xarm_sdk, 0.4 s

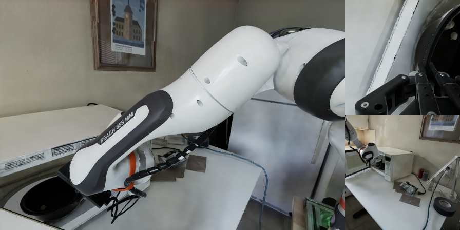R 687 381 102, 48 25 -84, 76 36 54, 10. Camera 197 563 522, 58 -77 -27, -79 -61 6
arm.set_servo_cartesian([687.3, 380.7, 102.5, 147.2, -0.7, 115.8])
arm.set_gripper_position(94)

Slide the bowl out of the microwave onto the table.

arm.set_servo_cartesian([665.3, 369.1, 121.6, 146.4, -0.2, 124.4])
arm.set_gripper_position(0)
